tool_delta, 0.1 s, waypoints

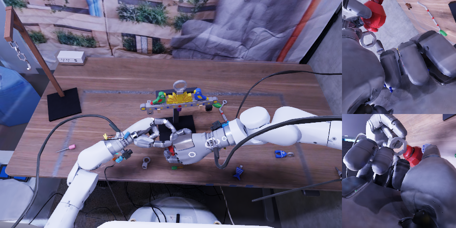R 11 677 347, -44 62 65, 88 14 46, 38, tips -52 -141 240, -49 -189 241, -19 -135 143, 4 -133 146, 21 -137 140. L 4 648 361, 89 25 -38, 38 6 92, 28, tips -80 148 216, -81 187 217, -35 141 113, -14 141 110, 7 145 107. Camera 881, 0 81 58, 100 0 0

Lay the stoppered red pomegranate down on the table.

R500501501500500499509t498504501i500500500m500500500r500500500 L501500501500500499472t500499500i500500500r500500500l500500500
